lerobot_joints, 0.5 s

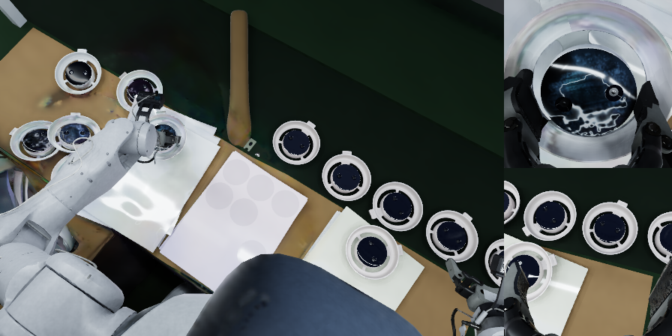R joints -86 -73 114 -117 -57 -24 67, 456 -353 240, 78 20 -59, 25 -97 -1, 121. L joints 94 -41 -89 -97 36 29 -56, 368 492 85, 36 17 -92, 42 -91 -1, 88. Camera 163 51 1064, 26 16 -95, 53 -85 0
{"right_j1.pos": -86.2, "right_j2.pos": -72.8, "right_j3.pos": 113.7, "right_j4.pos": -117.0, "right_j5.pos": -57.0, "right_j6.pos": -24.3, "right_j7.pos": 66.8, "right_grip.pos": 100, "left_j1.pos": 94.0, "left_j2.pos": -41.4, "left_j3.pos": -89.5, "left_j4.pos": -96.8, "left_j5.pos": 36.0, "left_j6.pos": 28.6, "left_j7.pos": -56.4, "left_grip.pos": 73}

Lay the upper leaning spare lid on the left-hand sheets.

{"right_j1.pos": -86.2, "right_j2.pos": -72.8, "right_j3.pos": 113.7, "right_j4.pos": -117.0, "right_j5.pos": -57.0, "right_j6.pos": -24.3, "right_j7.pos": 66.8, "right_grip.pos": 100, "left_j1.pos": 93.2, "left_j2.pos": -44.1, "left_j3.pos": -87.3, "left_j4.pos": -95.0, "left_j5.pos": 37.5, "left_j6.pos": 28.4, "left_j7.pos": -53.2, "left_grip.pos": 42}
